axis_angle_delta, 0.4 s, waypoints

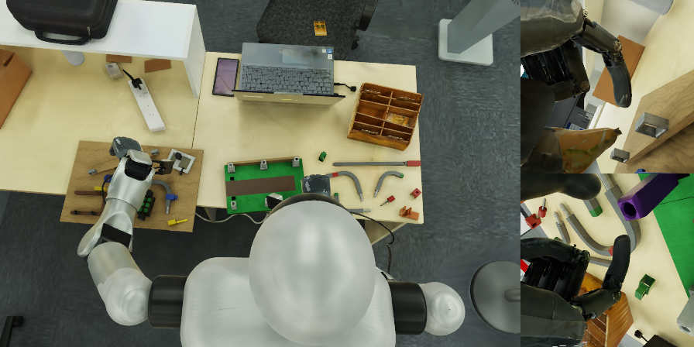R 340 -97 69, 5 -15 -99, 99 12 3, 35, tips 26 106 127, 18 148 136, 2 107 74, -19 110 78, -39 109 74. L 444 499 71, -21 60 -77, -94 -33 0, 23, tips 55 -114 113, 57 -143 128, 28 -105 67, 7 -114 72, -12 -119 68. Camera -21 46 1323, 33 1 -94, 3 -100 0

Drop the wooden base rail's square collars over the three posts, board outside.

right position: -0.1 0.0 -0.1; rotation: 0.31 0.77 0.56 0.2; gripper: 4.1; index: 0.0 0.0 0.0
left position: 1.0 2.7 -2.4; rotation: 0.29 -0.92 0.25 1.9; gripper: 2.4
